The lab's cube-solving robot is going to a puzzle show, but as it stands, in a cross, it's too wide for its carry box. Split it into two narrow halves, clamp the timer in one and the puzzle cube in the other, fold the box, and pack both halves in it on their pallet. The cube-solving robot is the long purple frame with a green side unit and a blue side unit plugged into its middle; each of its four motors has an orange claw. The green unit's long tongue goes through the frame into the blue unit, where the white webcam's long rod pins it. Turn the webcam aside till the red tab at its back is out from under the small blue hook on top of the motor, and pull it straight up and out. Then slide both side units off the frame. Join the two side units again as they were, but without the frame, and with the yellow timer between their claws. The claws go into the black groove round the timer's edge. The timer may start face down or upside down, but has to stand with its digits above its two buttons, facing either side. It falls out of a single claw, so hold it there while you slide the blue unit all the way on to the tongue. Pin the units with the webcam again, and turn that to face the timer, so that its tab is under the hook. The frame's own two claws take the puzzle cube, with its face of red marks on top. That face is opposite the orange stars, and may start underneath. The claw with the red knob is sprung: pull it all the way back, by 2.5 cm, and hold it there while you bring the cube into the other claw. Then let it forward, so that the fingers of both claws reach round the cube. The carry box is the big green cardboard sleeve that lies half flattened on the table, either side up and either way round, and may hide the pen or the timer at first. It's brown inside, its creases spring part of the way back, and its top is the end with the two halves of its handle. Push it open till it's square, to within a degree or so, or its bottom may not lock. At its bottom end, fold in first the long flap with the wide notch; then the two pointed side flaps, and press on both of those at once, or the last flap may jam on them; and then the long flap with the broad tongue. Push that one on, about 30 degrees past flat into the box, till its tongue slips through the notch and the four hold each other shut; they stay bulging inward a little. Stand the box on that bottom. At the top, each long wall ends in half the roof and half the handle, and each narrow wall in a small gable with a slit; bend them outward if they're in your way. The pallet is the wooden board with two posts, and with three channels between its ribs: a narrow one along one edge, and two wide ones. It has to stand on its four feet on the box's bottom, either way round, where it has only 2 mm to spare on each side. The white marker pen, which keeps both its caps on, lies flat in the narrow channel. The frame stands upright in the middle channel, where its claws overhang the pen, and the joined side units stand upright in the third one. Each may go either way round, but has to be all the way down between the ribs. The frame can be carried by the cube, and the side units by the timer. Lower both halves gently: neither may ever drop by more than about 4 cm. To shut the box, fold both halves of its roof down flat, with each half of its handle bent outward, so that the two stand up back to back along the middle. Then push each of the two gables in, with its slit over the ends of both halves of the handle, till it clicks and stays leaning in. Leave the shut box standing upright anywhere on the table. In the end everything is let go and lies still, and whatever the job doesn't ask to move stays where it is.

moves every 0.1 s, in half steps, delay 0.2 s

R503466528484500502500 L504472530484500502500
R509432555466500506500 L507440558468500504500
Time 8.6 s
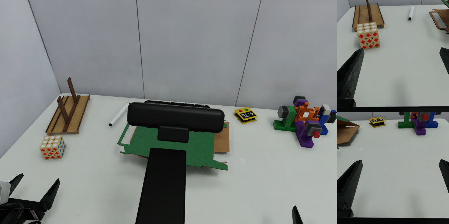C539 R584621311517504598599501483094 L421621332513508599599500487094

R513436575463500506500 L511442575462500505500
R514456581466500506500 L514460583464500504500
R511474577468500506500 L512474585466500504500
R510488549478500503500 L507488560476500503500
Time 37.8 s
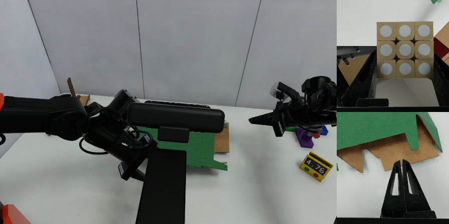C539 R564610377424549542548499588000 L500612331568573496564443551055

L576522481474494501500
L576524481474494501500
L575526483474494503500
L577528483474494503500
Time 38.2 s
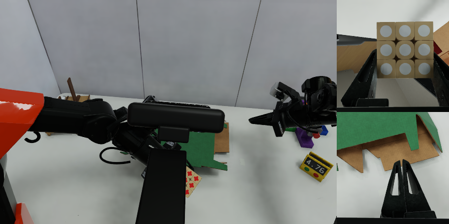C539 R564610377424549542548499588000 L513615328569571488560453564055

L577528485476494503500
L575532485476494505500
L577532485474492505500
L575534483474492505500
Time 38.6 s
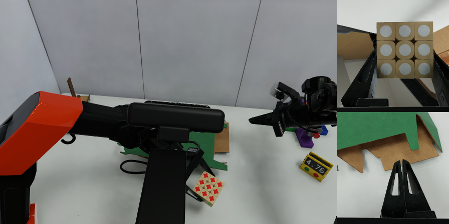C539 R564610377424549542548499588000 L527619325569569479557466575055

L575538483477494507500
L575538485477492507500
L575538485477492507500
L547530488485496506500
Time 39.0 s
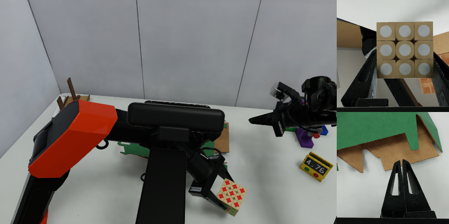C539 R564610377424549542548499588000 L540624323569567472552481583055

L539530489489498505500
L539526491486496504500
L543522489486498502500
L533526490488498503500
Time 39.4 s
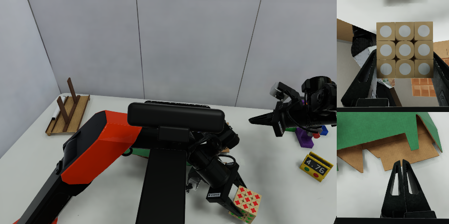C539 R564610377424549542548499588000 L550628322567566468548493587055

L527524493492498503500
L517514492
L509512493
L505514495
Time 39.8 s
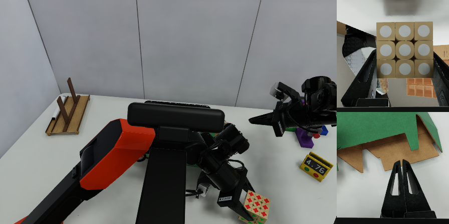C539 R564610377424549542548499588000 L555632321567565465547500589055

L503516496
L502518496498500500500
L502520496
L503516496
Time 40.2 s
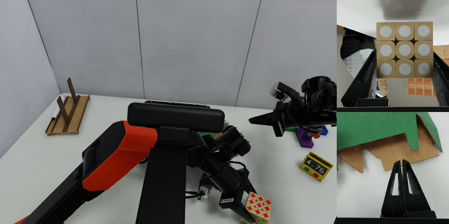C539 R564610377424549542548499588000 L556634321568565465546499589055

L503510496
L502504496
L502500496
L502502496
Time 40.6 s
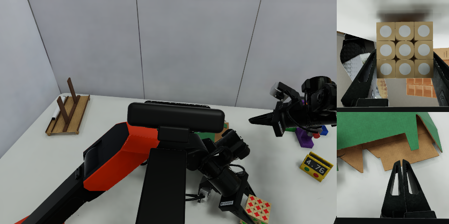C539 R564610377424549542548499588000 L556636320568565465546500589055

hold
L502500496
hold
hold
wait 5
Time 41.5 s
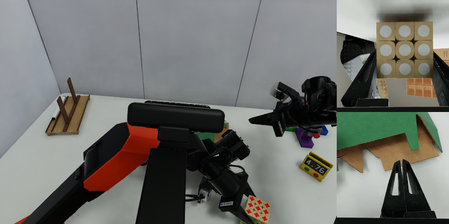C539 R564610377424549542548499588000 L556637320567565465546500589055

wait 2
L502506500
L502510500
L502514500
L500518500
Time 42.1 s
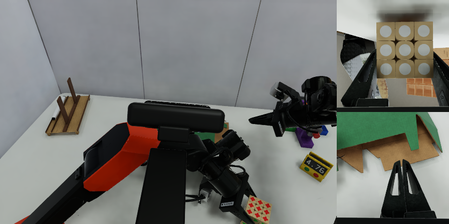C539 R564610377424549542548499588000 L557637320568564465547500589055

L500512500
L500504502
L500504502498500502525
L500504502498500502525
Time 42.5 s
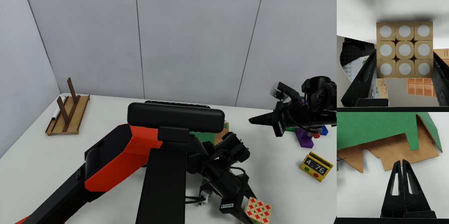C539 R564610377424549542548499588000 L557638320568564464547500588055

L498506502500500502516
L498506502
L498504502
L498504502
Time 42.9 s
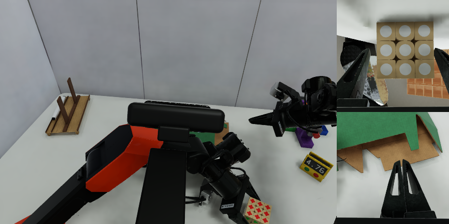C539 R564610377424549542548499588000 L557638320568564464547500588079

L498504502
L498504502
hold
L482460498
L463418496504500500500
L442402505519504492500
L431410514535508486500
L422438521537508490500
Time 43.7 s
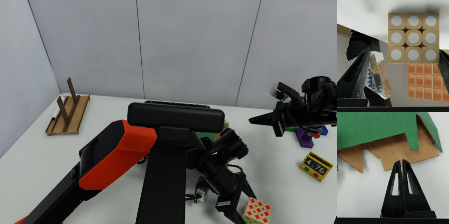C539 R564610377424549542548499588000 L553632319567565464548500588079

L424452523537508490500
L450468520523502493500
L450470522523502493500
L443472525534506494500
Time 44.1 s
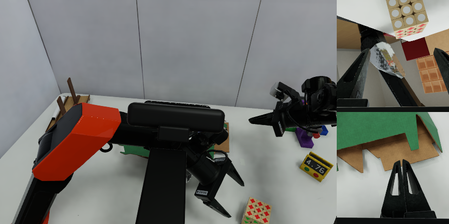C539 R564610377424549542548499588000 L541621321569567475553476581079

L427470533538506495500
L429462533539506493500
L430466535540506495500
L430470535540506497500
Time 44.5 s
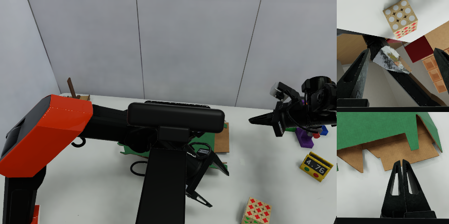C539 R564610377424549542548499588000 L530617326571569486556457571079

L432472536540506497500
L432474536540504499500
L434478538538504501500
L436482538539504503500
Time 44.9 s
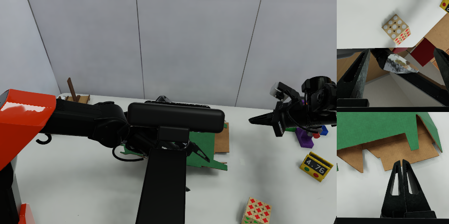C539 R564610377424549542548499588000 L518613332572570501559438552079

L437484542539502505494
L437486542539502507494
L439488544539502509488
L441492543537502510488
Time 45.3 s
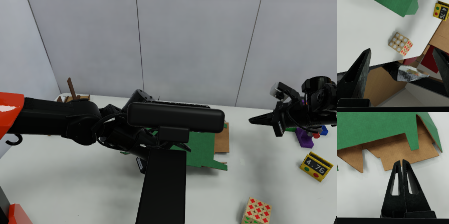C539 R564610377424549542548499588000 L507610339570569517563429531075

L443496543538500512488
L443498545538498516488
L445500547536498518488
L445502549534498518488
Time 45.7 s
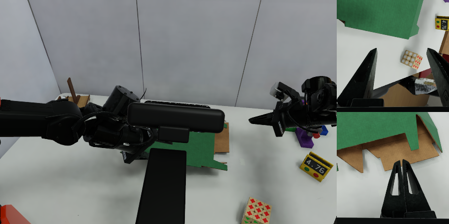C539 R564610377424549542548499588000 L498609347566568532568428512061

L447508549535498520488
L447510549533496522488
L450514550531496524488
L452516552531496524488
